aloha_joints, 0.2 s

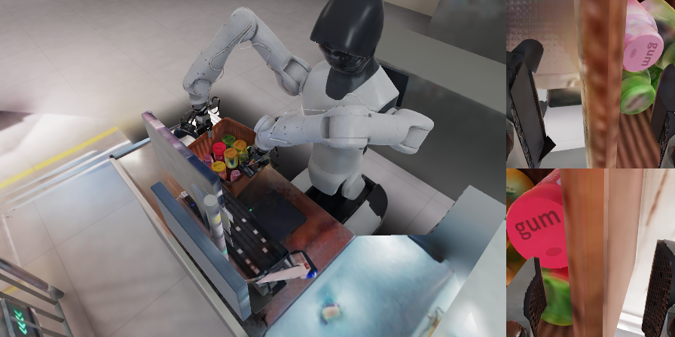R joints -106 54 57 -99 47 -33 30, 320 -480 160, 11 23 -97, 15 -97 -21, 51. L joints 144 106 -150 -89 -129 37 7, 284 -192 160, 6 -30 -95, 15 -94 30, 50. Camera 838 386 1092, -44 -46 -77, -72 69 -1
[2.510, 1.847, -2.625, -1.559, -2.249, 0.648, 0.122, 0.41, -1.852, 0.949, 1.001, -1.730, 0.820, -0.568, 0.521, 0.43]

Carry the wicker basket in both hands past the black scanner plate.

[2.548, 1.841, -2.637, -1.551, -2.233, 0.654, 0.139, 0.41, -1.866, 0.939, 1.013, -1.730, 0.814, -0.556, 0.512, 0.42]
